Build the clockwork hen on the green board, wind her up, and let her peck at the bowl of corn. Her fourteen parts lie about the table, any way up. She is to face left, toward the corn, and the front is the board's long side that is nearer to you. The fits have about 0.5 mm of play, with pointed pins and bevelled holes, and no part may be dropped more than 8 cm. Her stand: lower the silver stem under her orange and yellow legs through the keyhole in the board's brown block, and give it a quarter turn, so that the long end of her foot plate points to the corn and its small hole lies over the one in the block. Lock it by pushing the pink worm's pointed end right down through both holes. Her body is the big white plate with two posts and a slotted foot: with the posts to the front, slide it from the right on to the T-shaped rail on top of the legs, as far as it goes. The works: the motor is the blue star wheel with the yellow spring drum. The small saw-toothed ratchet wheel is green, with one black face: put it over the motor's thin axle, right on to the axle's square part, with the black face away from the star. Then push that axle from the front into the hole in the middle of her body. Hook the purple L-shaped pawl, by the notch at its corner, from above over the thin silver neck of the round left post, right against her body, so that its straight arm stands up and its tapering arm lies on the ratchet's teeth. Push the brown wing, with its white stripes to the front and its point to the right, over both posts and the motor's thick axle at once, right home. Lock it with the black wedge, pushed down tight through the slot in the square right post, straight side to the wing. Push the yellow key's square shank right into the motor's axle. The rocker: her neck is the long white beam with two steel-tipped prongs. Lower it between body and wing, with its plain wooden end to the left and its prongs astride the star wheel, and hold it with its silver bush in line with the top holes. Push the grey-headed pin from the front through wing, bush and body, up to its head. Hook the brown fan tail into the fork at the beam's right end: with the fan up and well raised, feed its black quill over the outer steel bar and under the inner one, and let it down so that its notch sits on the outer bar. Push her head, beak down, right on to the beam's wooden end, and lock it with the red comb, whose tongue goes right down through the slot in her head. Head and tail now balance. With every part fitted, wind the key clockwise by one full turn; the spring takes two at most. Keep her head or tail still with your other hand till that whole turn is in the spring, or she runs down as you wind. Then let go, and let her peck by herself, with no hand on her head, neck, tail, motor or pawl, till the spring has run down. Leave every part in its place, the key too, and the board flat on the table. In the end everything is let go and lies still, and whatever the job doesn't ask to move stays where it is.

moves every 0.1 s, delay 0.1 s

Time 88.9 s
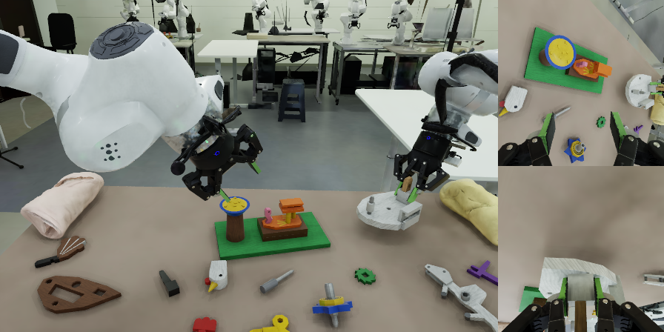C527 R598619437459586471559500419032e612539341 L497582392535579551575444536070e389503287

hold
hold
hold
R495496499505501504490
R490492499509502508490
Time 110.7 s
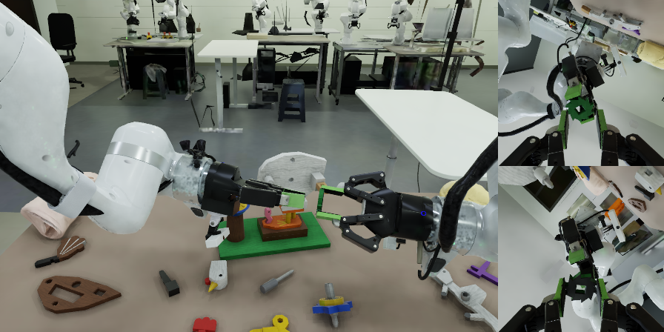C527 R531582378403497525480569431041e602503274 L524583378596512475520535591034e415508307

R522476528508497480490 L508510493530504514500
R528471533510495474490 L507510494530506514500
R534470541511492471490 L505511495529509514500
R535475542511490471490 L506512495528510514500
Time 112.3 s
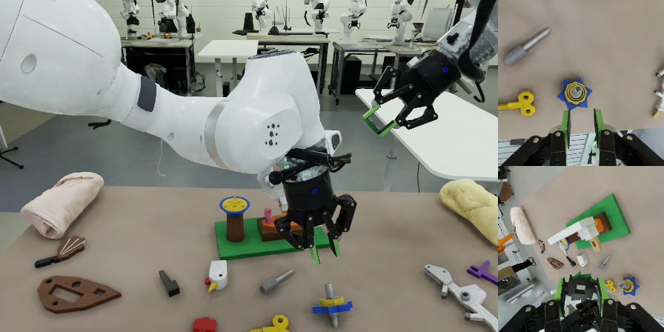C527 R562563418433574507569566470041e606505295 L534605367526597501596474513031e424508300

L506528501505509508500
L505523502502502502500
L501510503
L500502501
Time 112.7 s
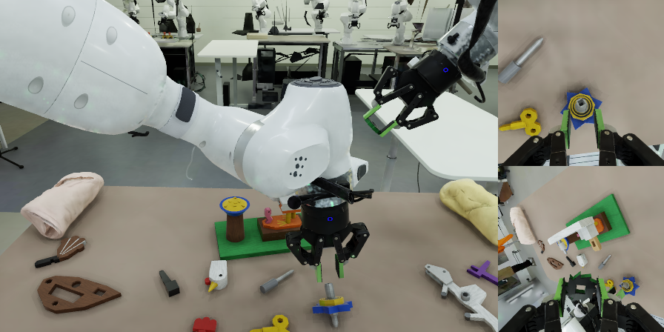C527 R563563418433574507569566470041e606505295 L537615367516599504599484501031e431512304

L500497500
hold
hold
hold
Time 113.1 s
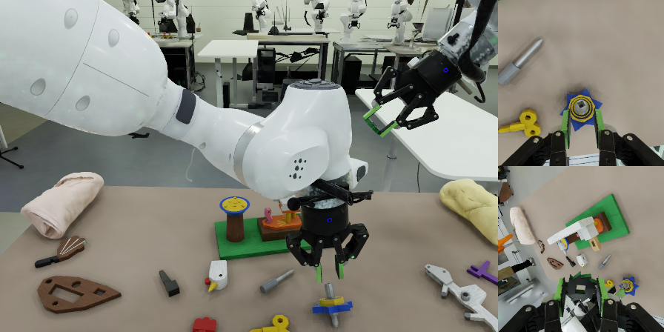C527 R563563418433574507569566470041e606505295 L537615368517599505599483501031e431512305

L501508500
L502517500
L504522501
L505520502
L503512502
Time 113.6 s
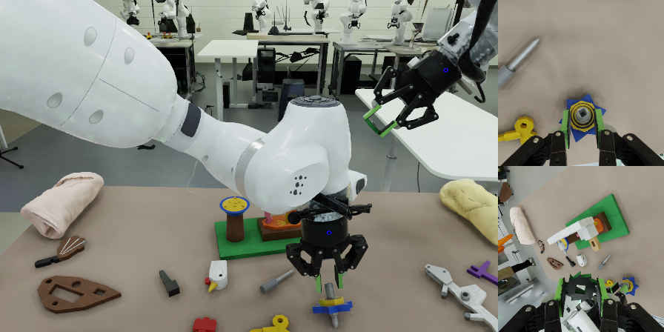C527 R563563418433574507569566470041e606505295 L537622368516599505599484500031e433513306

L502509501
L502504501
L501502501
L501500501500500500469
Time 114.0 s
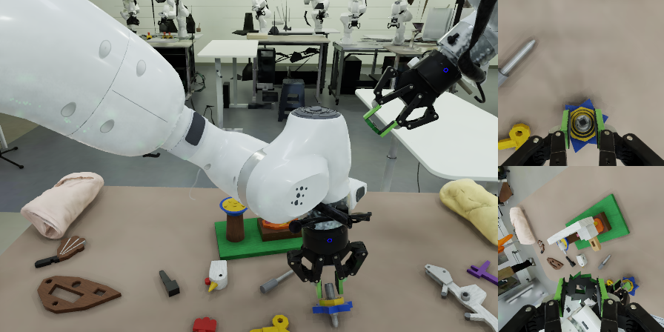C527 R563563418433574507569566470041e606505295 L538625368516599505599483500031e435514307

L501500501500500500469
L501500501500500500471
L501500500500500500480
L500500500500500500484
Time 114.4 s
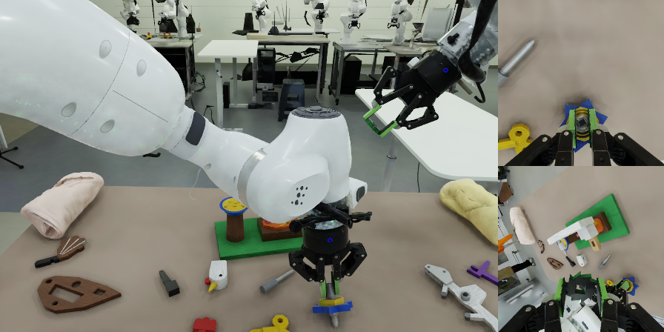C527 R563563418433574507569566470041e606505295 L538625368517599505599483500016e435514307

L500500500500500500484
L500500500500500500484
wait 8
L500487500
L500475500
L499467500
L498470499
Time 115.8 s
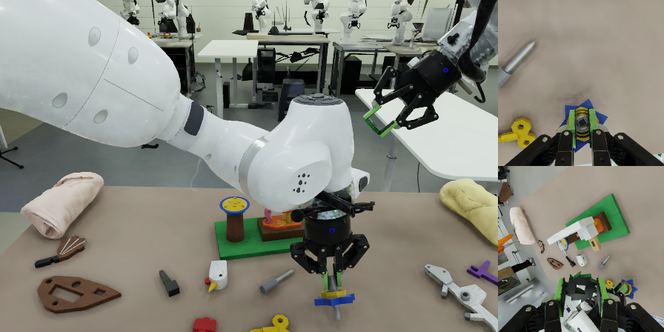C527 R563563418433574507569566470041e606505295 L538618368517598505599483500016e433513306

L499486499
L500496499
hold
hold
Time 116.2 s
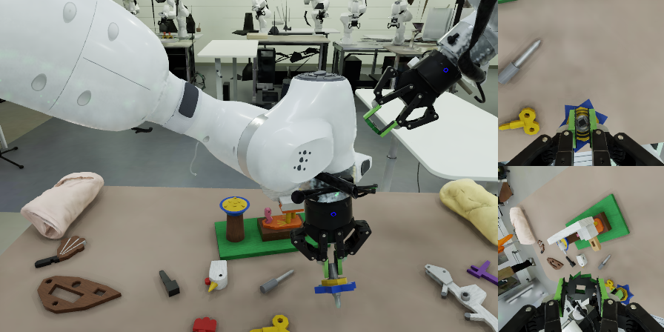C527 R563563418433574507569566470041e606505295 L538613368516599505599484500016e431512305

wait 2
L499498500502505499490
L499496500504511499490
L496494500508520499490
L496492501511527499490
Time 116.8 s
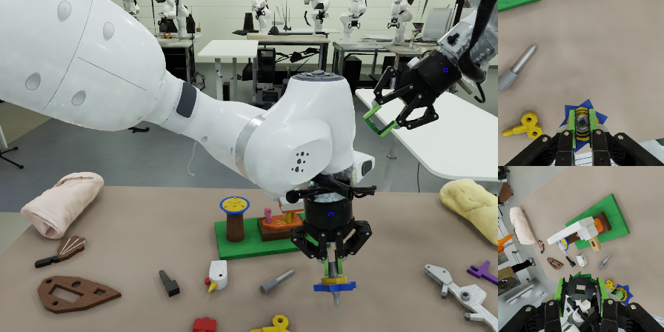C527 R563563418433574507569566470041e606505295 L538612368518598507598483487016e430511304

L495491501513530498490
L494491501513530499490
L494492501514530500490
L495492501514530501490
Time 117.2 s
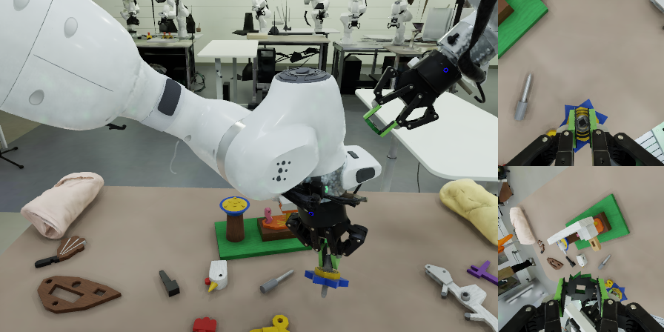C527 R563563418433574507569566470041e606505295 L537608369525596516581489443016e425508300

L495492501515530502490
L494492501515529502490
L495492501516529503490
L494492501517529503490
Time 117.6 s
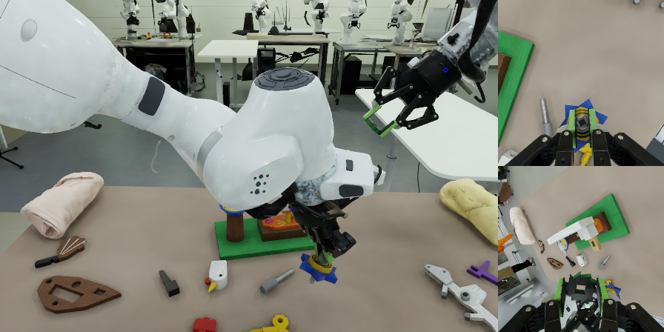C527 R563563418433574507569566470041e606505295 L535604369531592524548507412016e421506296

L495492502517528504490
L494492501518528505490
L495493501518527506490
L495493501519526506490
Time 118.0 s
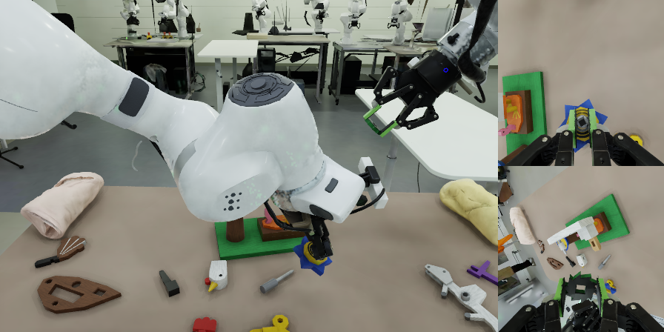C527 R563563418433574507569566470041e606505295 L534600370537587533506533406016e417505293

L494493502519526507490
L494492502520526508490
L494493502520526508490
L495493502520525508490
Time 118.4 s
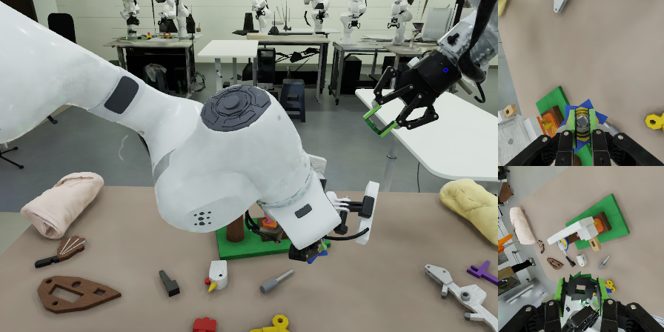C527 R563563418433574507569566470041e606505295 L532597370543580541465557425016e414504291

L494494502521524509490
L495493502522523510490
L495493501521522511490
L495493501520521511490
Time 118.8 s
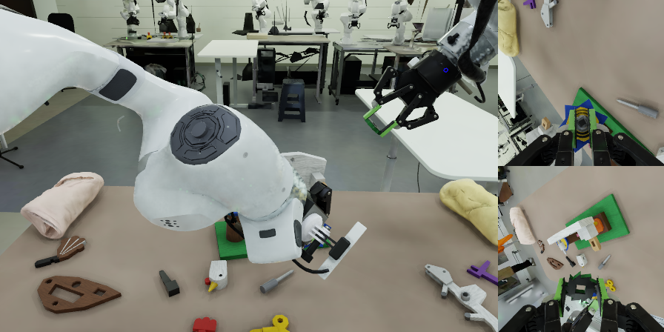C527 R563563418433574507569566470041e606505295 L530594371548573549435567464016e411503289

R497500494495501502490 L495493501520519510490
R493501488489502504490 L496493502520518510490
R487503479480504507490 L497494502520517510490
R484505475474505508490 L497494502520517511490
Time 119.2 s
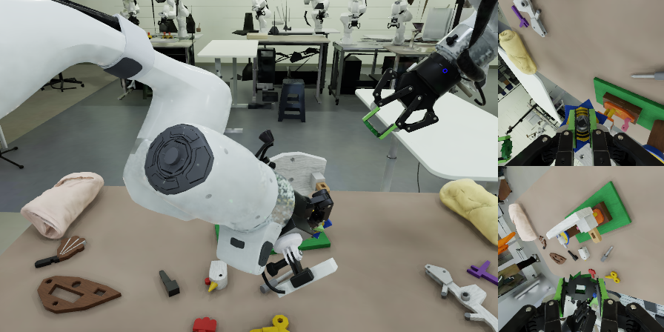C527 R561563414430572500566564460041e606506295 L529592371552566555420559505016e410503288

R482508472471505508490 L496494502522518512490
R482509471469505507490 L496493502523518513490
R481512469468504505490 L496493501524517514490
R481515469468502504490 L496493501524517514490
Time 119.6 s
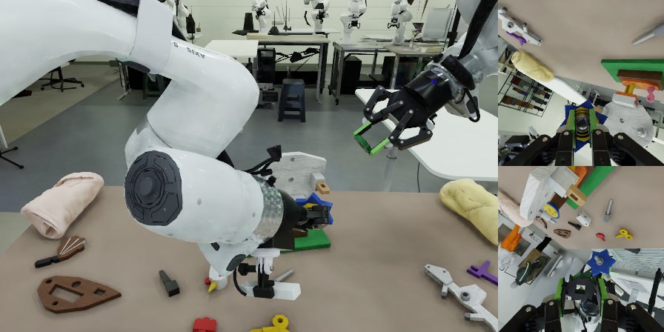C527 R553568401423559477556545430041e607507301 L527590372556557560417534544016e410503287

R481518470469501502490 L496493501525516515490
R482520470468501501490 L496494501525516516490
R482517474475500500490 L496495500524514515490
R482515478481499500490 L495495501522512514490
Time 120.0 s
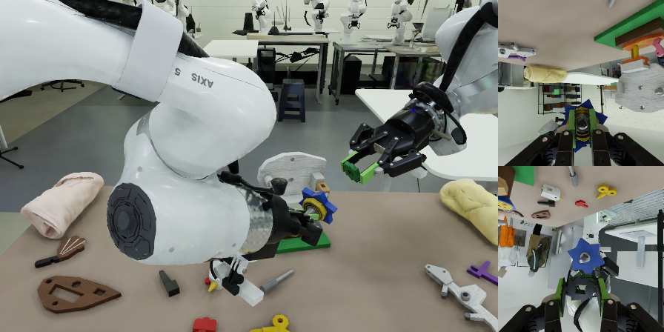C527 R545576387421541454553510416041e607510307 L526587372559547566428494569016e408502284

R483509485491500499490 L496496501517508511490
R484506489 L498498500511505508490
R491501496 L498499501506503504490
R497499498 L498499501
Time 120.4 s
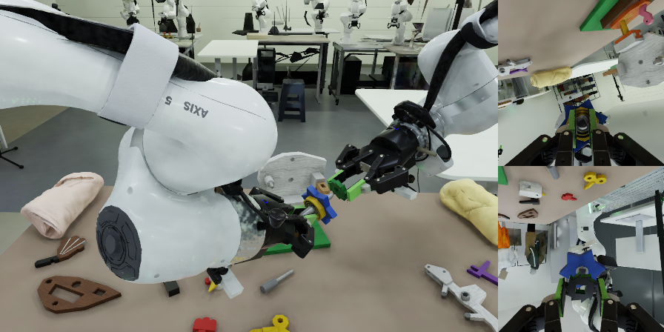C527 R539580381422536449554499416041e606510308 L525586372560541568439469573016e407502282

R501499502
hold
hold
hold
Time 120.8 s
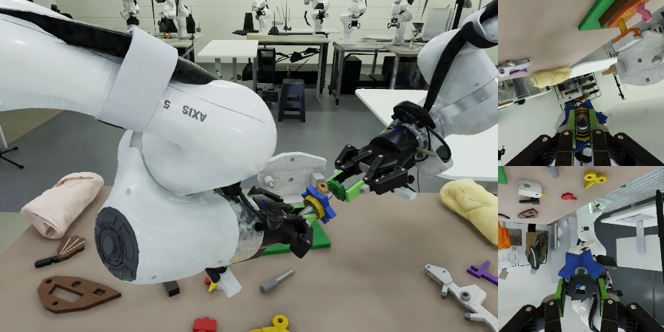C527 R539580381421536450554499416041e606510307 L525586372561541568440468573016e407502282

hold
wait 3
R496501497
R492503495500500501490
R490504493
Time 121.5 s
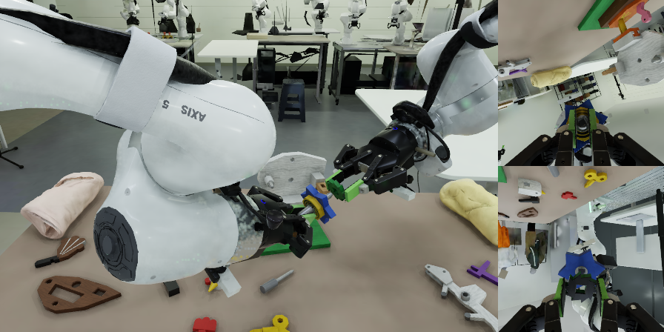C527 R538580381421535449554499416041e606510308 L524586372561541568440468573016e407502282

R492504494
R493503494
R493503495
R495503497
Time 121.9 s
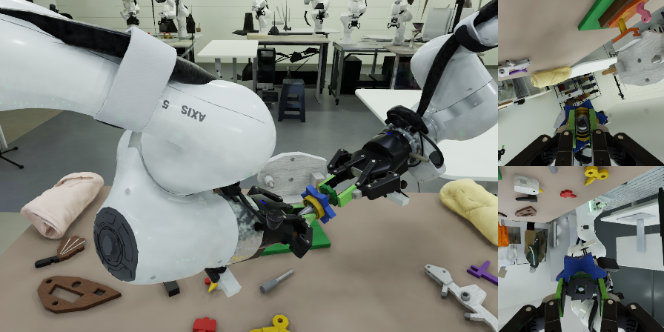C527 R534581378421535449554499416041e605509307 L524586372561540568440468573016e407502282

hold
hold
hold
hold
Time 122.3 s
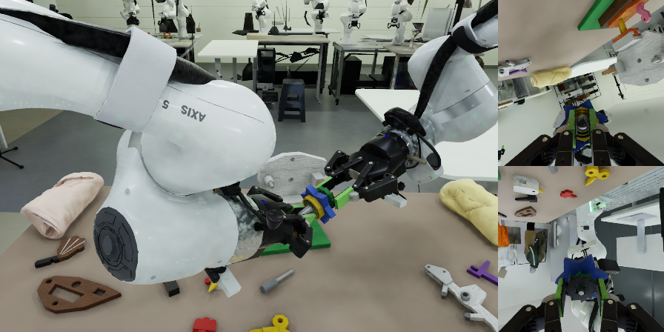C527 R534582378421535449554500416041e605509306 L524586372561540568439468573016e407502282

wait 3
R499501499
R497501498
R496502497
R496502497
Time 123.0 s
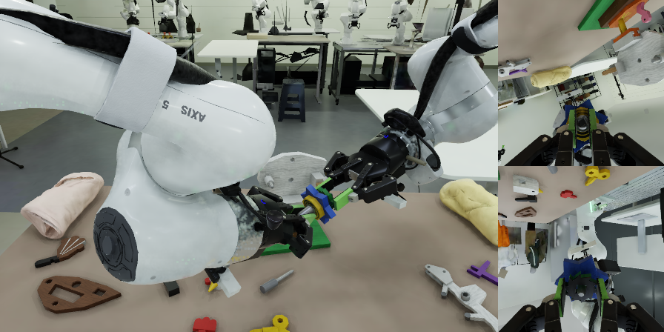C527 R533582377421535450554500416041e605509306 L524586372561540568440468573016e407502282

R496502497
R496502497
R497501498
hold
